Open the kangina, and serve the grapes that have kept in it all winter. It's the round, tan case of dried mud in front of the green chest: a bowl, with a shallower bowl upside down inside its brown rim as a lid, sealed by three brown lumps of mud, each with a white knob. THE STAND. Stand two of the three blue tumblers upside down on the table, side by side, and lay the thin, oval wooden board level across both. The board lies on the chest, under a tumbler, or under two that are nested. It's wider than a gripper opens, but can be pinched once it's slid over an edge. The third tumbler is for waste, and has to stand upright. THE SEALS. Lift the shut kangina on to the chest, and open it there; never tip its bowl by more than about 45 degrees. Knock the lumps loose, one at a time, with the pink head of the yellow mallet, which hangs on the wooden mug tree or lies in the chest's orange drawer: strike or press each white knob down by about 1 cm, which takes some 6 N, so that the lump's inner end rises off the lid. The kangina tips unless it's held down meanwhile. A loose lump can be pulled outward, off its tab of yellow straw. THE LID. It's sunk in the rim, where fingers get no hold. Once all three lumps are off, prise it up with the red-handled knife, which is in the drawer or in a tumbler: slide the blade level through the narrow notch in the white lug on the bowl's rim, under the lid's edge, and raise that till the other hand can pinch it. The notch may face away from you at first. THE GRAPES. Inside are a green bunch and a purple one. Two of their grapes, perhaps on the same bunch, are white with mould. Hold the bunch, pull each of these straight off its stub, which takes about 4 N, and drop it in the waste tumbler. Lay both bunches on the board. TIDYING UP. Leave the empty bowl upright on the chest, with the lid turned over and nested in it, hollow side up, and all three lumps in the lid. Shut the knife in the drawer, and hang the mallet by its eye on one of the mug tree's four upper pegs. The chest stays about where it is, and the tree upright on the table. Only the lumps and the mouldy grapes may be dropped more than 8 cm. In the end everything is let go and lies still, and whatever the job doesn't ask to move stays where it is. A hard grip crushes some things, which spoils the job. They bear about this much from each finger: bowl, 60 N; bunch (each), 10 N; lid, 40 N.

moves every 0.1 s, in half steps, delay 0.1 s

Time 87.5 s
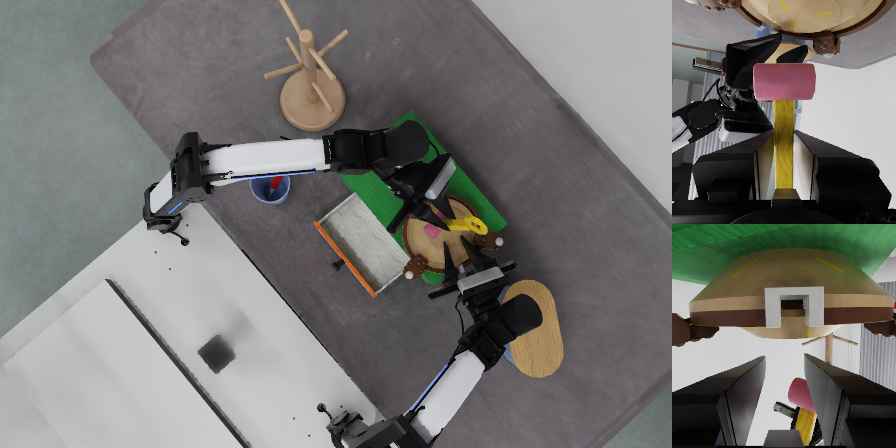C583 R554779278465527590407498465035 L554754281572536441559514580017

R493522502506496500500 L579496497479498479490
R496520502506496500500 L578496496481498479490
R496520502 L575498493483498480490
R497522500 L549496495489498485490
R496520499 L541496496492498488490
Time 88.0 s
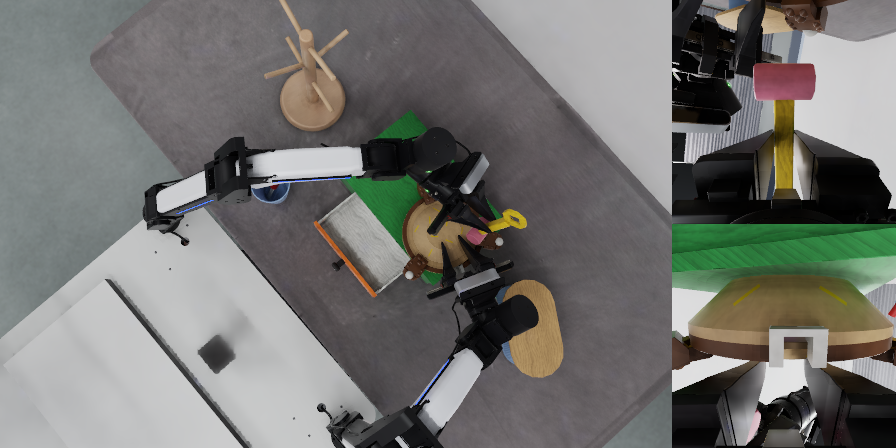C583 R554781279464523590407501462035 L570758281577521439558518579017

R496520499495500503500 L541492498492498488490
R496520499493500505500 L541500498494498489490
R496520499493500505500 L535504499494498492490
R496520499495500503500 L526498501495498493490
R497518500495502503500 L520496501497498492490
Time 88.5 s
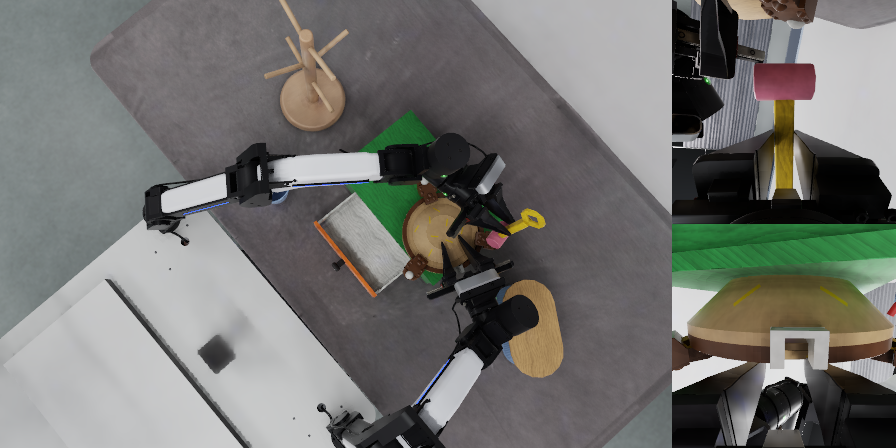C583 R554781279463523590408501462035 L578759280578514439558520579017

R497516500495502503500 L518496500497498492490
R497518500495502503500 L518498500498498493490
R497518500495500503500 L518500500498498493490
R497518500495502503500 L517500502497498495490
R496516499495502503500 L517502502
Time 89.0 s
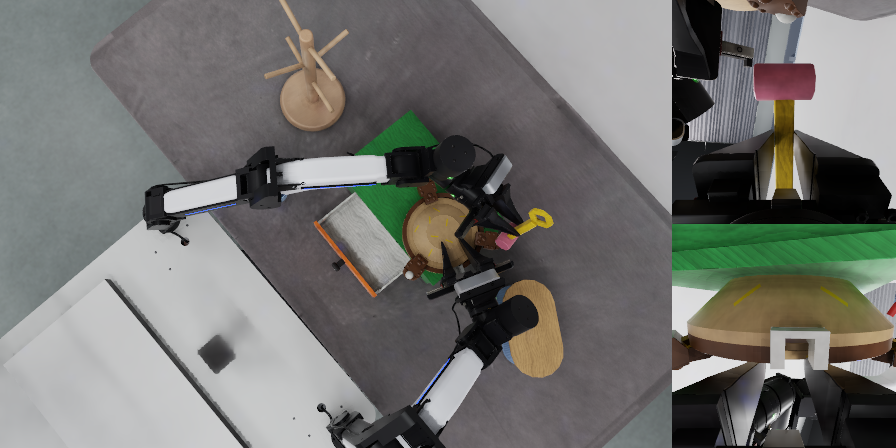C583 R554781279463522590408502462035 L582760280579509439558520579017

R497516500495502503500 L511498502
R497516500495500503500 L504498501
R497516500493500502500
R497516500495502503500
R497516500
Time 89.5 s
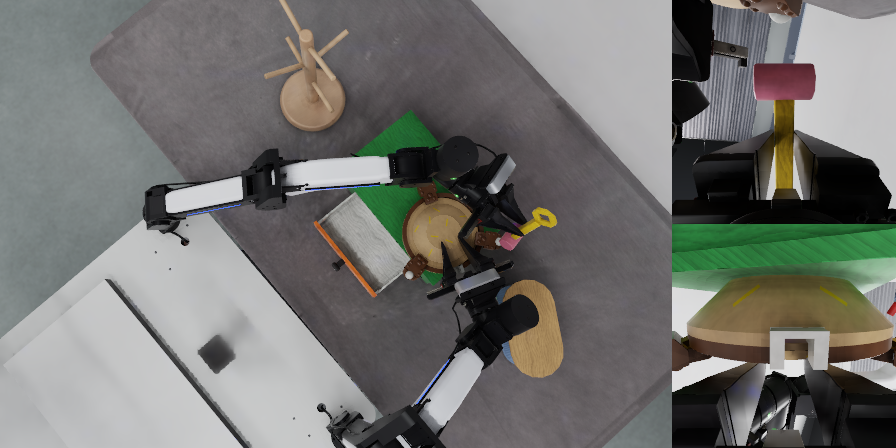C583 R554781279463523590408501462035 L584760280579509439558521579017

R497516500
R497516500493502502500
R497518500493500502500
R497518500493502502500
R497518500
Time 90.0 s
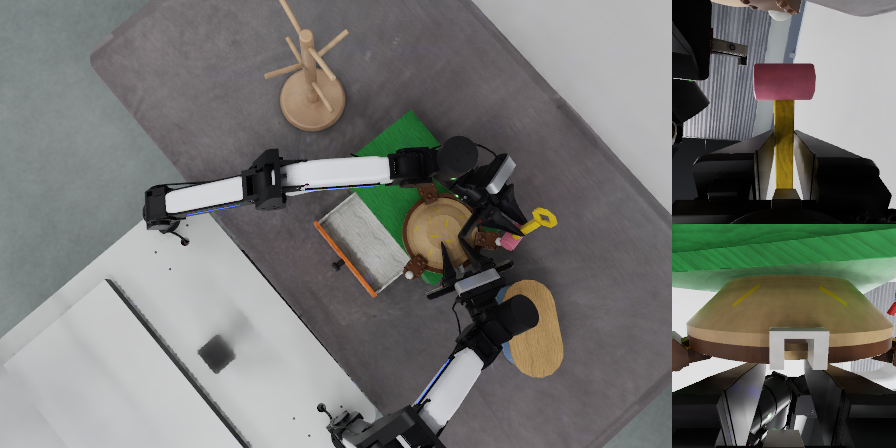C583 R554781279463523590408501462035 L584760280579508439559520579017

R497518500
R498518499495502503500
R497518500495502503500
R497518500495502503500 L499512502505498497490
R498518499495502503500 L497522503510498495490
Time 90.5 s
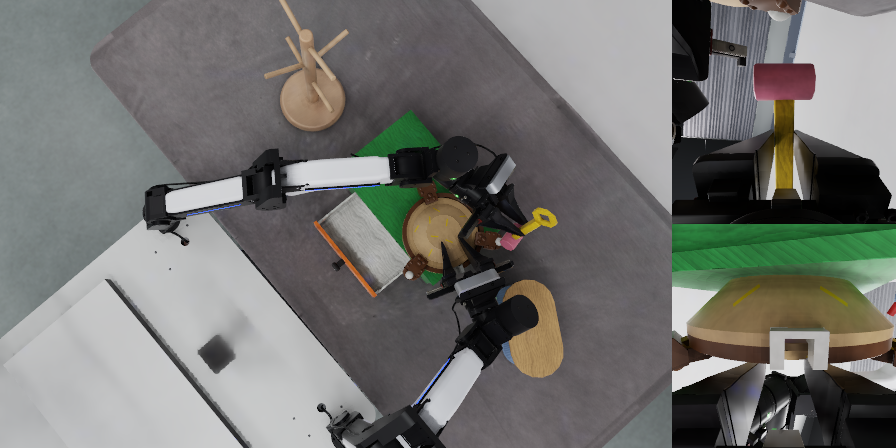C583 R554781279463522590408502462035 L584760280579508439558520579017

R497518500493502502500 L498522506512498492490
R497518500493502502500 L496514507511498491490
R498518499495502503500 L498512506507498492490
R497518500495502503500 L499510504502498494490
R497518500495502503500 L500510506
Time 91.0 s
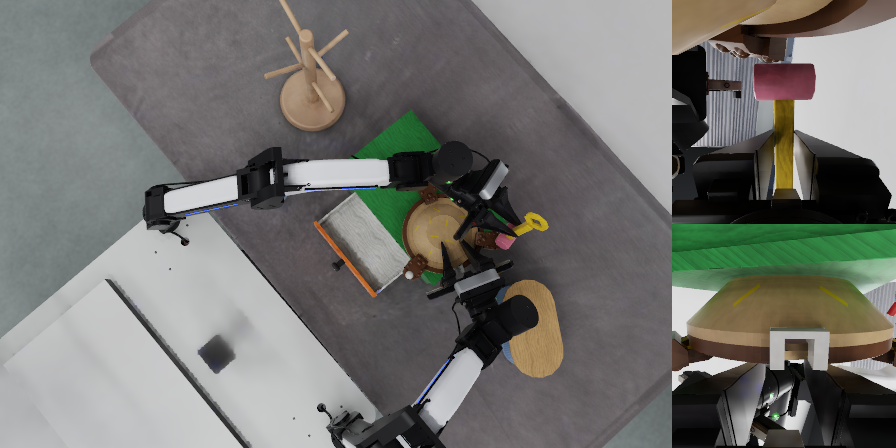C583 R554781279463522590408502462035 L583767280580509441558513580017

R497518500493502502500 L500510506
R497518500493502502500 L500516506
R498518499495502503500 L500522506
R498518499493502505500 L500528506
R497518500495502503500 L500534506500498506490
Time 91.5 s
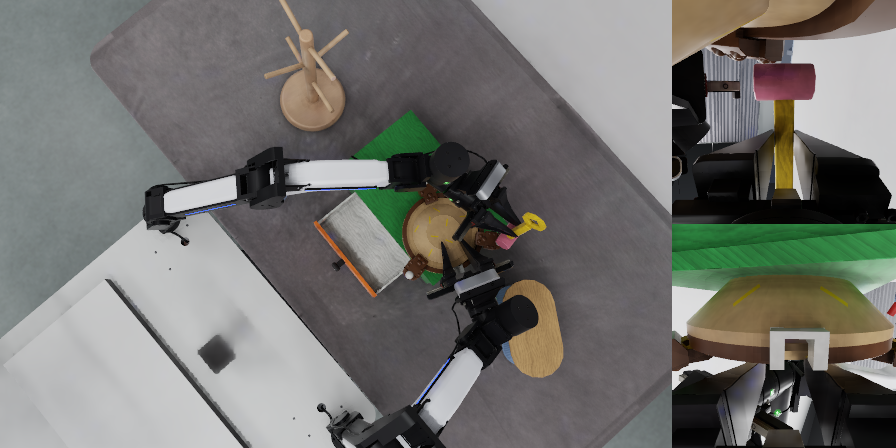C583 R554781279463522590408502462035 L583767280580506441559511580017

R497518500493502502500 L500532506501500508490
R498516499493502502500 L503532505501500511490
R497518500493502505500 L502532504501500511490
R497518500495502503500 L500532506501498508490
R497514500 L500532506501498508490
